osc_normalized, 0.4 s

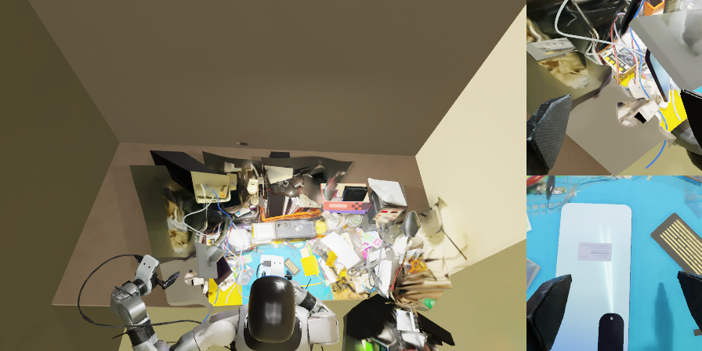R 221 -9 40, 57 4 -82, 5 -100 -1, 82. L 157 355 258, 70 -40 -59, -45 -89 6, 82. Camera -93 21 1229, 55 3 -84, 6 -100 0

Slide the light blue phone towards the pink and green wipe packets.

[0.101, 0.169, -0.005, -0.006, -0.082, 0.025, -1.00, 0.000, 0.000, 0.000, 0.000, 0.000, 0.000, -1.00]
